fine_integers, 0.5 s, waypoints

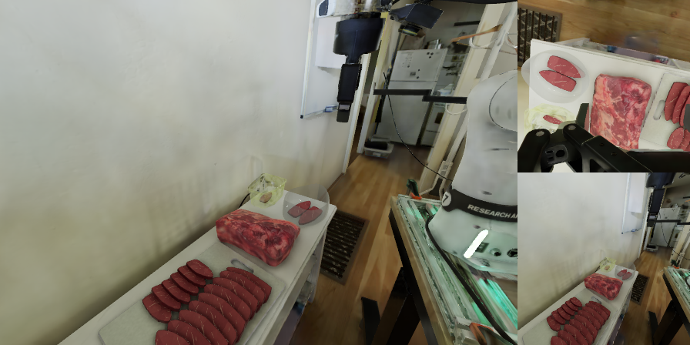R 316 74 457, -1 -19 -98, 4 98 -19, 88. Camera 322 562 523, 33 -85 -41, -93 -36 1
31610,7412,45682,-623,-31184,2964,8820

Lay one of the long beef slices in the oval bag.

40196,20977,35989,-1750,-30790,3192,8820
